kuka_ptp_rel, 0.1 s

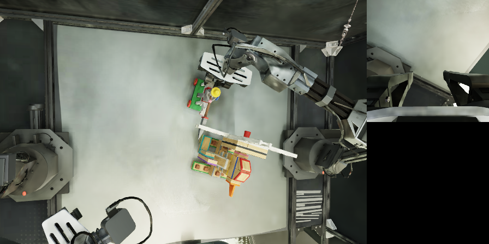R joints -35 32 -18 8 79 71, 245 -43 85, -17 5 -98, 28 96 0, 22. L joints -32 -30 35 -1 85 -60, -110 304 198, -5 -2 -100, -85 -52 5, 50. Camera 144 198 711, -3 -24 -97, 1 -97 24

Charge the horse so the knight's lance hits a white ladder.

R: PTP_REL {A1 0.46, A2 -0.24, A3 0.41, A4 0.04, A5 -0.26, A6 0.41}
R: GRIP(0.0)
L: GRIP(50.1)
